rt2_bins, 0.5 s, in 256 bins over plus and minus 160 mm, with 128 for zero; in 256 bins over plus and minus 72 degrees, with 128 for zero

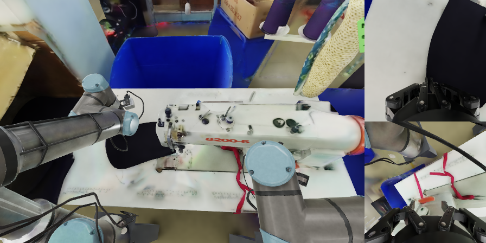R 251 -256 183, 22 -43 -87, 43 85 -31, 80. L 452 361 21, 0 0 -100, -90 -43 0, 9. Camera 80 -5 749, 50 11 -86, 11 -99 -6

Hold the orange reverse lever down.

0 128 128 128 128 127 128 0 150 128 128 128 128 128 255
